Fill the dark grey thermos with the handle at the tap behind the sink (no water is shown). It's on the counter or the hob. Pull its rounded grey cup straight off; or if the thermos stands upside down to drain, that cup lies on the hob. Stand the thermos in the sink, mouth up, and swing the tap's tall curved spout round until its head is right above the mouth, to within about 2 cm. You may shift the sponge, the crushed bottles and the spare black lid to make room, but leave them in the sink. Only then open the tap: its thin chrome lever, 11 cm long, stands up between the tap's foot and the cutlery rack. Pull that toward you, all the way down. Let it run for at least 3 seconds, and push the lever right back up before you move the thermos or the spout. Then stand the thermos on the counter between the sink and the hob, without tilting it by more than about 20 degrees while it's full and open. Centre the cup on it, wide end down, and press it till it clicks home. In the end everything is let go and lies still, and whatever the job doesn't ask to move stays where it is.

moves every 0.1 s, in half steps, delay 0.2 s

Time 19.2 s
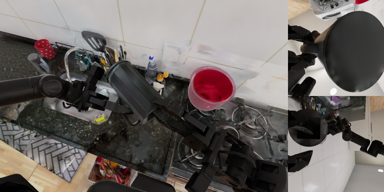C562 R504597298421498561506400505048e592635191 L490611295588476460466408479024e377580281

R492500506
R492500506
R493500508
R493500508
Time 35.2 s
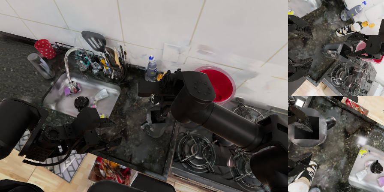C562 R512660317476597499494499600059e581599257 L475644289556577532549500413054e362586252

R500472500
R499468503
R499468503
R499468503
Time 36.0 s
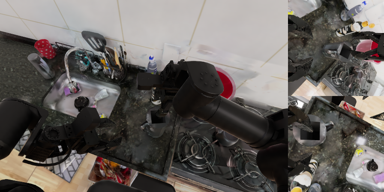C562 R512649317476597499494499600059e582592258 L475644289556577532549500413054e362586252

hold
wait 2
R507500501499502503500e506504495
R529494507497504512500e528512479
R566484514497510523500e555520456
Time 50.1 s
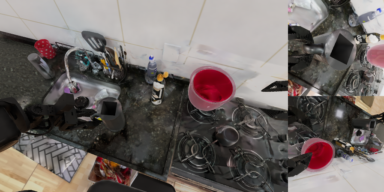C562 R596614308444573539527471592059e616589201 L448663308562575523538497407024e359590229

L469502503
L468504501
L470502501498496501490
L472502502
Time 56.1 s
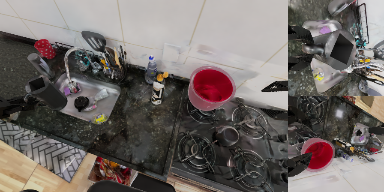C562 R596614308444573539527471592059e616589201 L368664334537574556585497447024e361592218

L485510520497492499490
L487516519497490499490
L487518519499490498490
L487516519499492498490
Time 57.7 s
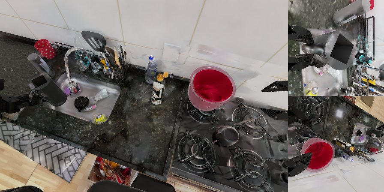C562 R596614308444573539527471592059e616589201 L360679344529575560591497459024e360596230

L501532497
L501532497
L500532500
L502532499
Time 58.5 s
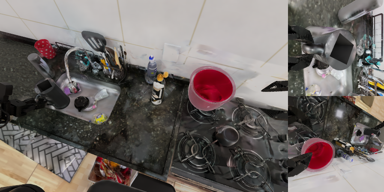C562 R596614308444573539527471592059e616589201 L360690344530575560591497459024e361598233

L499532498
L500532500
L501528502
L502528504
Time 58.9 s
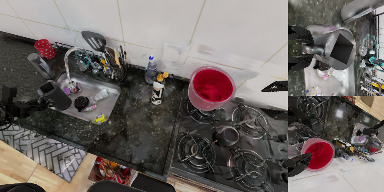C562 R596614308444573539527471592059e616589201 L360695344530575560591497459024e361600236

L501528506
L501524506
L506520508
L512518512
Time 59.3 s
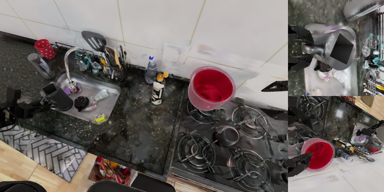C562 R596614308444573539527471592059e616589201 L361701345530575559591496459024e362602239

L519510513
L522502514
L518500510
L519502507
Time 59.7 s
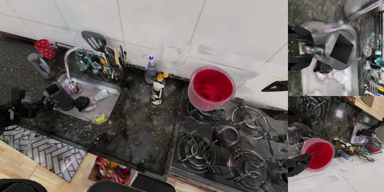C562 R596614308444573539527471592059e616589201 L363703348529575560591497459024e363603241

L516504506
L521502508
L513500505
L513500505
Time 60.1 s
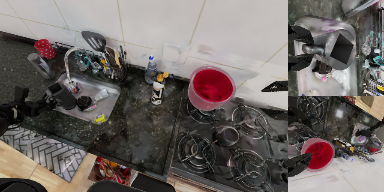C562 R596614308444573539527471592059e616589201 L366703349529575560591497459024e363603242

L511502504
L514500507
L513502505
L511502504
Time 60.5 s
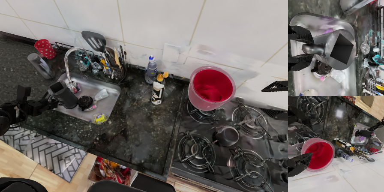C562 R596614308444573539527471592059e616589201 L368703350529575560591497459024e363603243

L510502502
L511502504
L512500503
L512500503
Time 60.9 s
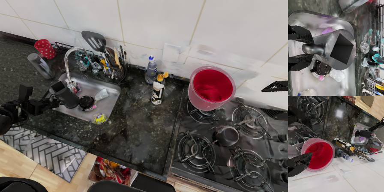C562 R596614308444573539527471592059e616589201 L370703351529575560591497459024e363603244

L511500504
L511502504
L511504504
L511506504
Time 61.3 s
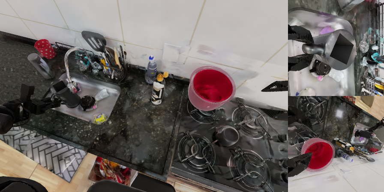C562 R596614308444573539527471592059e616589201 L371703352529575560591497459024e363603244

L511506504
L507508501
L504508498
L500506496
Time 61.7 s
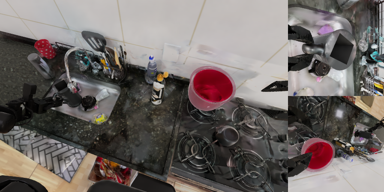C562 R596614308444573539527471592059e616589201 L374703354530574560591497459024e364604245

L498506495
L498506495
L498506495
L498506495
L498506495
L498504495
L498504496
L499502498
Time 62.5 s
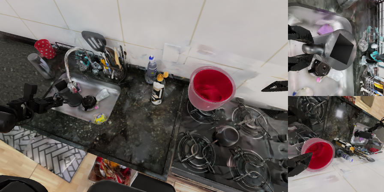C562 R596614308444573539527471592059e616589201 L374704354530574560591496459024e364604246

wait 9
L499502498500498500540
L499502498500498500540
L502498499500500500540
L505494506502500499524
L502494505502500499511
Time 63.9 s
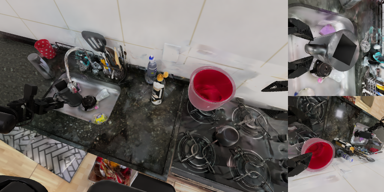C562 R596614308444573539527471592059e616589201 L373705352529575559592496460059e364604245

L502496504502500499505
hold
hold
hold
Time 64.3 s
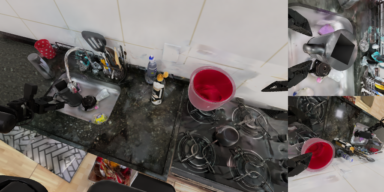C562 R596614308444573539527471592059e616589201 L374704353529575560592496460069e364604245

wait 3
L497492493
L493482485
L491480480
L490480478
L490484483
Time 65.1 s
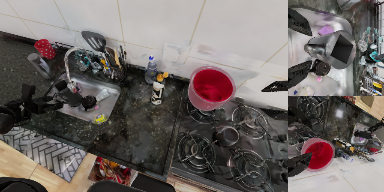C562 R596614308444573539527471592059e616589201 L373701351529574560592496460069e363602243

L491484484
L492482482
L491478480
L491478480
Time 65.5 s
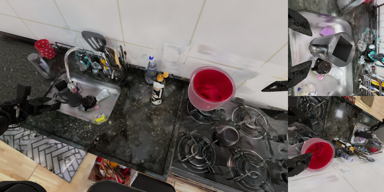C562 R596614308444573539527471592059e616589201 L371697348529574560592496460069e362601238

L492478482
L493480484
L499478487504500500500
L504476489506500499500
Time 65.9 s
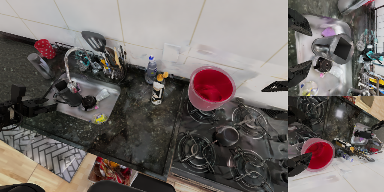C562 R596614308444573539527471592059e616589201 L370693345529574560592496460069e361599233

L506474489507500497500
L507472490508500499500
L507474490508498499500
L507472492508500499500
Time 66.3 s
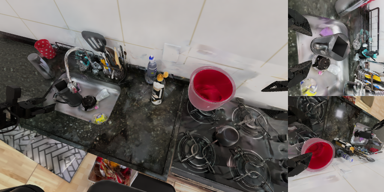C562 R596614308444573539527471592059e616589201 L371687343531571564591497460069e361599227

L507474492505500498500
L505484496
L507484497505500498500
L512480497508500499500
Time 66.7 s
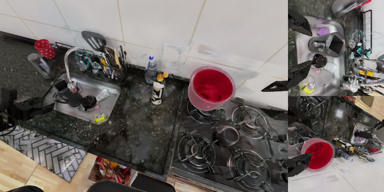C562 R596614308444573539527471592059e616589201 L373683341531567567592497460069e362599221

L515478495508498499500
L516474497510500498500
L516474497509500496500
L514476496509500496500
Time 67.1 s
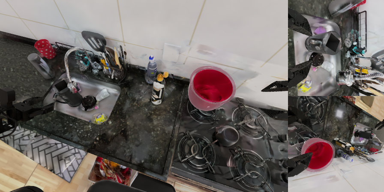C562 R596614308444573539527471592059e616589201 L376678341532562571592498460069e362599217

L514474498510500498500
L514478496508498499500
L517478499508498499500
L520478500507498497500
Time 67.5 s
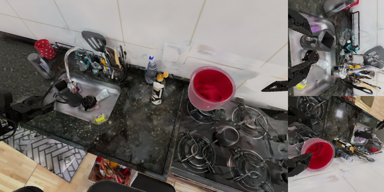C562 R596614308444573539527471592059e616589201 L379673340533557575592499460069e364600213

L520480500507498497500
L522480499508498499500
L522480499508498499500
L523482498507498497500
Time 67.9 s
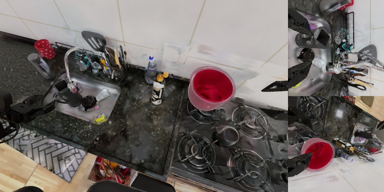C562 R596614308444573539527471592059e616589201 L382668340533552579592499462069e365601209

L522482499507498497500
L522482501507498497500
L526486504505496498500
L528492505504494498500
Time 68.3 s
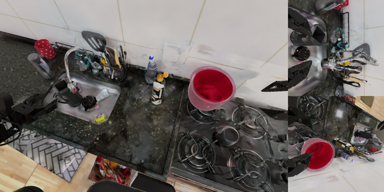C562 R596614308444573539527471592059e616589201 L387664340533547582593499463069e366602207

L532494503504496498500
L532496503504496498500
L528496505502496499500
L526496504502496499500
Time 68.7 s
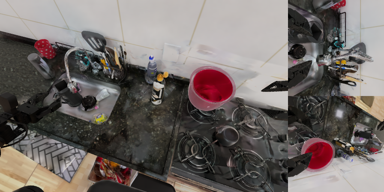C562 R596614308444573539527471592059e616589201 L392663341530545584594500467069e367603205

L523496503
L521498504502496499500
L520498504
L519498503502498499500
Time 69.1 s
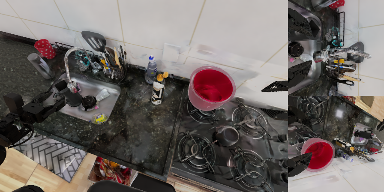C562 R596614308444573539527471592059e616589201 L396661342527543586595500470069e367604205

L512500501
L512502501
L510502502500498500500
L512502503
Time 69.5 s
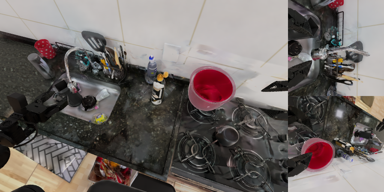C562 R596614308444573539527471592059e616589201 L399661342526542587596500471069e368605205

L514502502500498500500
L512502503
L514502502499498498500
L512502503
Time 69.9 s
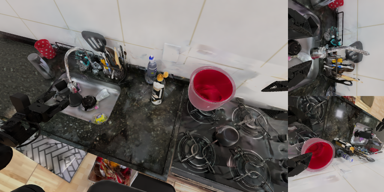C562 R596614308444573539527471592059e616589201 L401661343525542587596500472069e368606206

L514502502500498500500
L512504503
L514504502
L511502504498498501500
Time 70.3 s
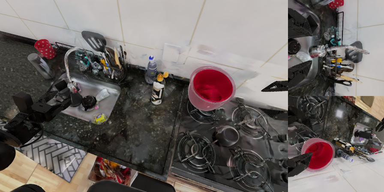C562 R596614308444573539527471592059e616589201 L403661344523542588597500474069e368607207

L511502504
L512500503
L507502501
L504502500
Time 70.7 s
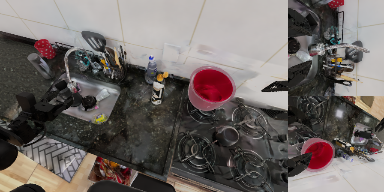C562 R596614308444573539527471592059e616589201 L404661344522542588597500475069e368607208

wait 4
L502506510
L505510522
L505514526
L505514526
